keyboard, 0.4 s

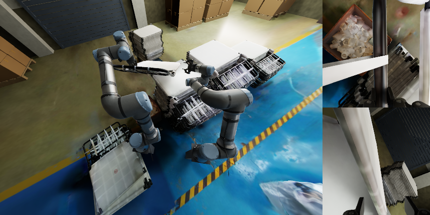R 207 644 905, -63 31 71, 18 -83 52, 60. L -287 563 755, 5 99 12, 27 -13 95, 19. Camera 1592, -6 86 51, 100 7 0

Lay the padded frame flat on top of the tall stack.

R> d93 r41 s47 k17 e11 j3 x1 L> d71 f24 s55 i3 q8 x19
